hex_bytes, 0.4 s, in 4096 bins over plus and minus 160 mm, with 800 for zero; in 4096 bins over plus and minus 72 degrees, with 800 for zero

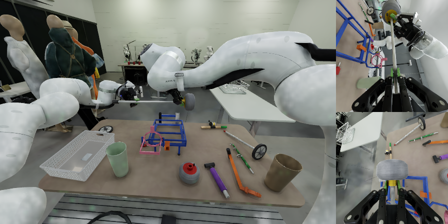R 83 286 663, 50 80 34, 2 38 -92, 28. L -175 288 668, 65 -1 -76, 0 -100 1, 12. Camera 571, 1 47 88, 100 -1 0

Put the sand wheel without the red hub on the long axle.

6677F5713800800800FFF9CB80697F800800800FFF
